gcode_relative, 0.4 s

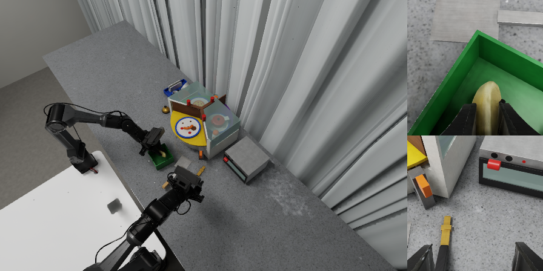R 307 -229 207, 77 24 -59, 30 -96 -1, 49. L 306 40 55, 25 -58 -78, -91 -40 0, 16. Camera 111 -516 1065, 34 41 -84, 77 -64 0

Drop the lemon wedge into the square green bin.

T1 G91 G1 X0.0 Y0.0 Z0.0 A0.0 B0.0 C0.0 S49.6
T2 G91 G1 X-0.3 Y0.2 Z-0.5 A0.0 B0.0 C0.0 S31.9
